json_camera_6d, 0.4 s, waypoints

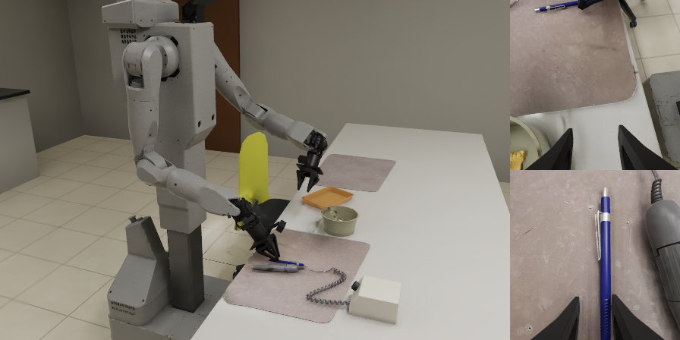R 76 311 1667, 60 79 13, -26 34 -90, 26. L 197 75 1879, -33 90 -29, -87 -17 45, 37. Base. Camera 884, 0 -94 -34
{"right": {"position": [0.076, 0.311, 1.667], "rotation": [0.756, -0.508, -0.414, -0.262, 0.345, -0.901], "gripper": 0.026}, "left": {"position": [0.197, 0.075, 1.879], "rotation": [-0.358, -0.406, -0.841, -0.874, -0.170, 0.455], "gripper": 0.037}, "base": [0.000, 0.000, 0.000]}

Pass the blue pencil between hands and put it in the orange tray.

{"right": {"position": [0.074, 0.312, 1.664], "rotation": [0.756, -0.508, -0.414, -0.262, 0.345, -0.901], "gripper": 0.026}, "left": {"position": [0.196, 0.075, 1.879], "rotation": [-0.357, -0.407, -0.841, -0.875, -0.170, 0.454], "gripper": 0.039}, "base": [0.000, 0.000, 0.000]}
